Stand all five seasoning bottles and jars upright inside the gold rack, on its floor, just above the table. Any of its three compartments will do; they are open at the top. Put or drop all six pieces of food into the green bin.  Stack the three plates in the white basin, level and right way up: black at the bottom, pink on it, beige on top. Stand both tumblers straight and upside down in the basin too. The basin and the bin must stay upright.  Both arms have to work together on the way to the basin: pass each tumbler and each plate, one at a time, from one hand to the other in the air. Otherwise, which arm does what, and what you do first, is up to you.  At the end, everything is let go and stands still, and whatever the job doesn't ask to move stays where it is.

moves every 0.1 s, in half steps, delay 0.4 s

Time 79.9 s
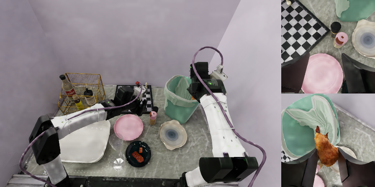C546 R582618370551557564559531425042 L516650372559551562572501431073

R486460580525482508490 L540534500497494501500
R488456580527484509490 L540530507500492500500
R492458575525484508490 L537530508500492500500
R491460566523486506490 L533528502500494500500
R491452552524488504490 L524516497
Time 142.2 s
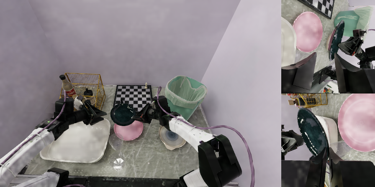C546 R495655355424546547547588490004 L457646356558550564550416519040

R499468529516506503498
R499468527514506502498
R499476521512504502498
R501484515508504501498
R500488513506504500498
R500488513506504500498
R500488513506502500498
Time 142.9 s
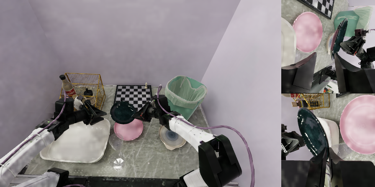C546 R495653357424543549546588493004 L457646356558550564550416519040

R501488511506502502498
R501488511506502502498
R499488510
R499488510
R501490511 L512476508511502512500
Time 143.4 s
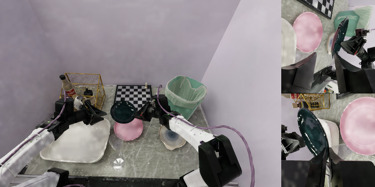C546 R495653358425543550546588493004 L457646356558550564551416519040

R501488511 L525454514521506526500
R499488510 L539452521525508532500
R499488510 L545454530527506532500
R501490511 L535486528518500523500
R499488510 L529512528508496515500
R499488510 L517510526506492506500
R501488511 L515498524508494502500
R499488510 L513490519509494499500
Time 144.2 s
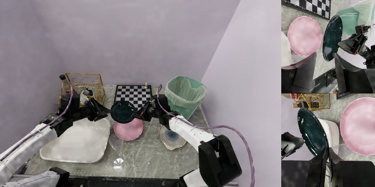C546 R495653358425543550546588493004 L466642358556551566563423506040

R499488510 L510490514507496498500
R499488510 L507492511505496497460
R501488511 L502492507503496497460
R501490511 L503494505501498498474
R500494506 L508488501502502494495
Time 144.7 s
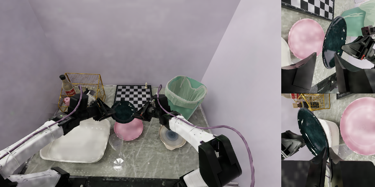C546 R495653358425543550546588493004 L469645361553552567567426505040

R500492506 L508488501502502494495
R498492506 L508486501502502494495
R498492506504500501528 L509486499
R498492506504500501528 L509488499
R498494506504500501524 L509486499
R501498503 L508486501
L508486501
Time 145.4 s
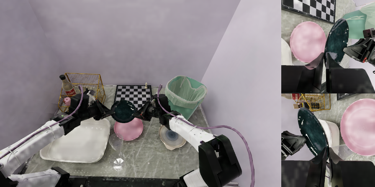C546 R495652358425542551546589494006 L468646362550552569567426507006

L508486501
L508484501502502494495
R523492493499500497500 L510474501505502491495
R545482485499500496500 L513462504509502490495
R560476478499498491500 L492464504508504490495
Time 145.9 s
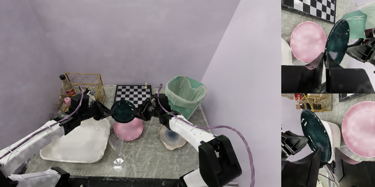C546 R495651359425541552545589496030 L468647362550553568568427507006

R573468471500498487500 L471464505506504489495
R562478470502496482500 L448472491502508488495
R554496471499496477500 L425478479498506487495
R547516473496496473500 L420486461496510486495
R539524477493498477500 L443486456496514488495
R539536483492500474500 L450494452494516485495
R540544488493500470500 L450502448492518485495
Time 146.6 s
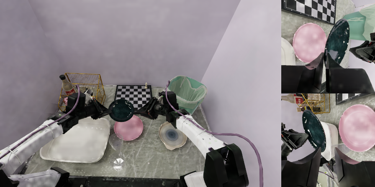C546 R506645358428543554549587495030 L461646364551552569565425508006

R543552491492500466500 L438512444489518482495
R538548494493500470500 L453504451493516483495
R535558495492500468500 L461502447495518484495
R533566494492500468500 L462506441494518485495
R533570496490500465500 L449512437494516485495
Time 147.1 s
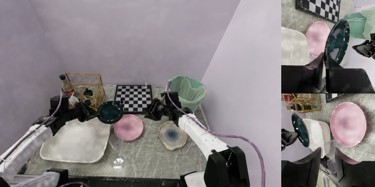C546 R510650357433553552559580493030 L445649359554552566561422512006

R529558495493500470500 L461508445496512488495
R525564495494500468500 L469512439495512490495
R518568495494498467500 L471518436494512492495
R514580496493498464500 L457526431494508492495
R513572494494498468500 L469520441494508492495
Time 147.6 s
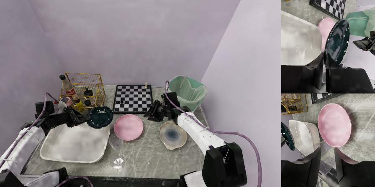C546 R515659358442564551570571490030 L431653354556553564558420515006

R508572494495498471500 L479524441494508494495
R506568496499498472500 L492524442494510494495
R501572496499498472500 L489524444496506492495
R504574495496498473500 L491520451496504492495
R509568492497500476500 L499514458497504491495
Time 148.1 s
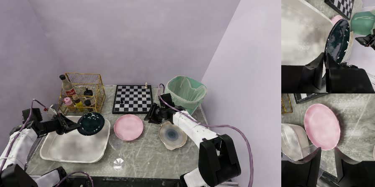C546 R515668358451572549579561489030 L421660346554556562560422518005

R514556490496500480500 L508502469497504489495
R511550485497500484500 L513500475498504487495
R509548484496498488500 L514500477498504487495
R506552481493498489500 L513502479498502487495
R507554479493498489500 L513502479499500485495
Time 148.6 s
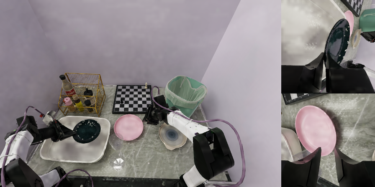C546 R513675360458576550584553490030 L415666339551560561564426520005

R505552478493498489500 L513502481499500485495
R506550477492500491500 L512502483498500487495
R507546479492500491500 L513498485498500487495
R511542478492500491500 L514492488499500485495
R513538479490502491500 L514488490499500485495
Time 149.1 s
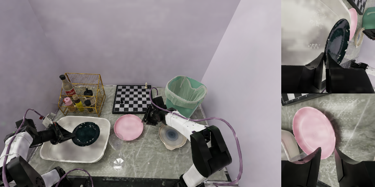C546 R512678361458576550585553491030 L414669337550561561565427520005

R514536477490502491500 L516486490499500485495
R514536477490502491500 L518486491499500485495
R514536477490502491500 L518484491499500485495
R514536477490502491500 L518484491499500485495
R514536477490502491500 L518484491499500485495
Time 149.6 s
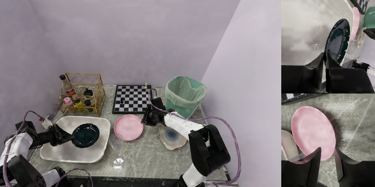C546 R511679361458575550585553492030 L414671336550562560566427520005

R514536477490502491500 L518484491497500484495
R514534477492502491500 L518484491497498484495
R513532479492500493500 L517484493499498485495
R509522484493500496500 L515484494501498485495
R507512492 L514484496501500485495
R507510492 L514484496501500485495
R506510494 L516484495501500485495
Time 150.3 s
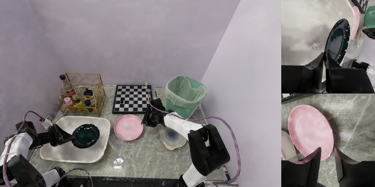C546 R512682359460578549586550491030 L414671336551562560565427520005

R507510492 L516484495501500485495
R507510492 L514484496501500485495
R506508494 L514484496501500485495
R507508492 L514484496500500487495
R506508494 L516482497500500487495
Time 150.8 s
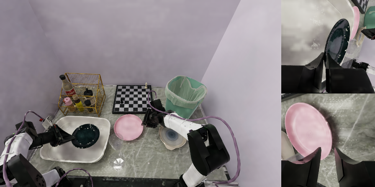C546 R512683359460578548586550491030 L414671335551562560565427521005

R506508494 L516482497502500488495
R507508492 L514482496502500488495
R507508492 L514482496502500488495
R506508494 L516482497502500488495
R506508494 L516482497502500488495
R507508492 L516482497502500488495
R507508492 L509512499501488492495
R506508494 L503540499499478496495
R506508494 L502568501499480497495
R506508494 L493578508502484501495
R507508492 L484552516503490503495
R501534490496500494500 L482546517503492505495
R496560488494502494500 L482540517504494506495
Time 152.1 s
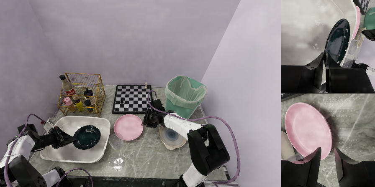C546 R512683359460578548586550491030 L416677333550561561562425525005

R489574488494502494500 L486540512503494505495
R487572489496502494500 L490536505
R487546500 L489522507
R489524509 L489514509
R491512510 L488512504
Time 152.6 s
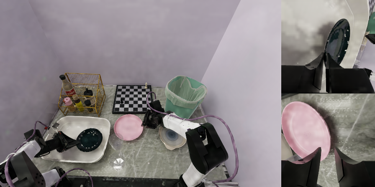C546 R511689357462580546587548490030 L416687334548561563561425526005

R494512504 L489514501497496503495
R498510499500502500470 L492510499495496503515
R501510496500502500470 L492508499495496503515
R503508497498502499481 L494506498497496501514
R508512490 L494506498
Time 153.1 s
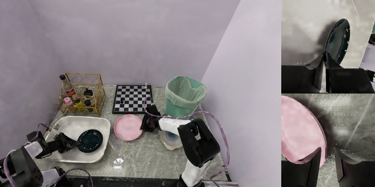C546 R509695358462580546588547490030 L415690335547561564562426525005

R508512490 L494506498
R508512490 L494506498
R508512490 L494506498
R505462504502498501498 L475476494498498499500
R505414518506496506498 L453446489501500498500
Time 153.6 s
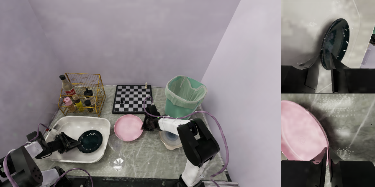C546 R508695359462579547587548489003 L415691335547561564562426526020

R506376521505500510498 L458408488
R501340523507502517498 L480382489501504498500
R494354525511502518498 L516412484498508493500
R477346507511502518498 L553406486491506489500
R464348488508502515498 L578400494484504484500
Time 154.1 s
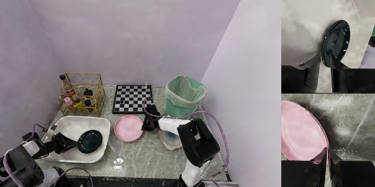C546 R510693358463581545588546487003 L407686335542562566562427529020

R454342479501500509498 L594376508483502488508
R461364485506500508498 L566402509486498491508
R461366485505498504498 L562408510484490492506
R478398482502500501498 L553430511478486495500
R486410485501500498498 L560426517480490502500
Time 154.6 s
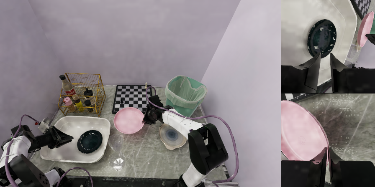C546 R508673360462579548586550486003 L414667336547562563564427524022

R486422491503498499498 L558418521486490510500
R492444493 L532440519489486509500
R495458496 L530448523489484513508
R494468500 L532454525488486517508
R493468502504500506498 L546444534490490524506
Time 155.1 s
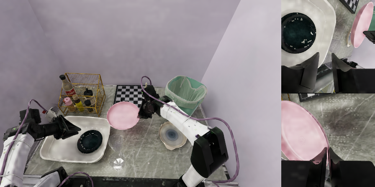C546 R502657358461579548587549490003 L428651338550565558565428525027

R491464508506500506498 L532452531493490521500
R489462509508500507498 L528460537494484525505
R489462509508500507498 L529468539494484530505
R489462509508500507498 L545462549495488534500
R489462509508500509498 L531468542499488527500
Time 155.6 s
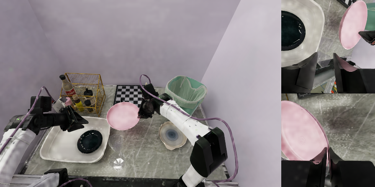C546 R503656357463581546588546489003 L440641342546571553572435525035

R489462509508500509498 L522484543499484527500
R487462508508500509498 L517500539499484527500
R487462508508500509498 L524500542502488526500
R487462508508500509498 L527498540503492522500
R487462508508500509498 L514494534505488518500
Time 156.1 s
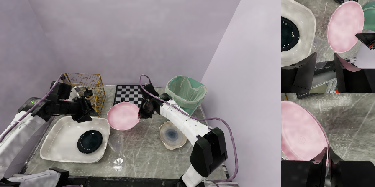C546 R503656357464581546588546488003 L449637348536579550580446527040

R487462508508500509498 L504494527508488515500
R489464509508500509498 L501498521507490511500
R490470505506500506498 L499504516506492506500
R495482503 L499508516506492506500
R496488499 L503512518507492504500
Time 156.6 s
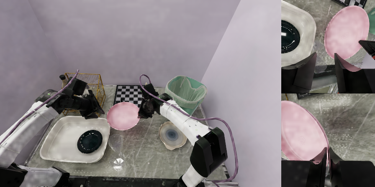C546 R503655357463581546588546489003 L455640354526584548585457529040

R498488499 L503516516507494504500
R498488499 L505514518507494504500
R498488499 L503504518507494504500
R498488499 L501498517507494504500
R498488499 L499496516507494504500
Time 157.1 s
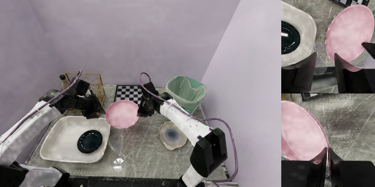C546 R502653358462579548587548489003 L456642354524584548586458530040

R497488501 L499496516507494504500
R497490501 L497496516507494504500
R500490500 L497496516508494502500
R500492500 L498496514508494502500
R500494500 L498496514508494502500
R500494500 L498496514507494504500
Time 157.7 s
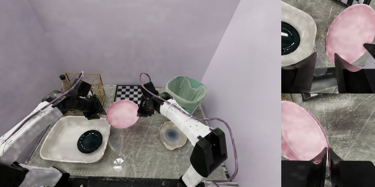C546 R501653358462579548587548489003 L456643354524584548586458530040

R500494500 L498496514507494504500
R500494500 L498496512507494504500
R500494500 L498496514507494504500
R500494500 L498496512507494504500
R500494500 L498496514507494504500
R500494500 L498496512507494504500
R500494500 L498496514507494504500
R500494500 L498496514507494504500
R500494500 L498496514507494504500
R500494500 L498496514507494504500
R500496500 L498496514507494504500
L498496512506494502500
L498496508
L498498506
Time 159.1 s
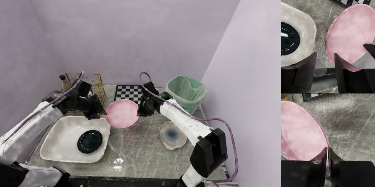C546 R501652358462579548587548490003 L456643355524584549586459530040

hold
hold
hold
hold
L511520499
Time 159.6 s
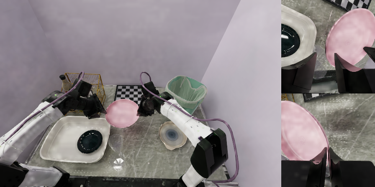C546 R502652358462578549587549490003 L456643356522583551586459531040

L520542498504500499500
L525552500
L524544504
L517514512509498497500
L514504515510498495500
L510502509508500496500
L506504506
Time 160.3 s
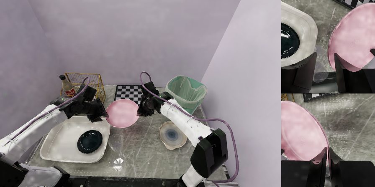C546 R502652358462578549587549490003 L459652355521585549587461531040

L505500504504500499460
L504498501503500499460
L502496501502500501474
hold
hold
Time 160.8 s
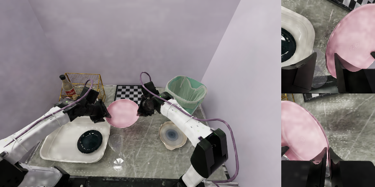C546 R502652358462578549587549490003 L461653357522582552586458530026

hold
R502502501500500500528
R502502501500500500528
R502502501498500499524
R505504497
R506506496
R504506495 L502496501
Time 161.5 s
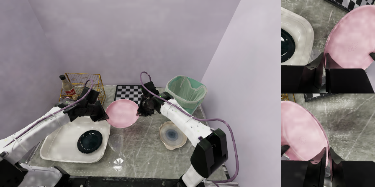C546 R501651358461578549586550490029 L461653357521582553586459531005

R504508495 L502496501
R523484489495498496500 L507486504504500493496
R540460481493498496500 L511478510508500490496
R538462479491498495500 L511478510508500490496
R558474464490496492500 L511478510508500490496
R574496447485494489500 L509478511508500490496
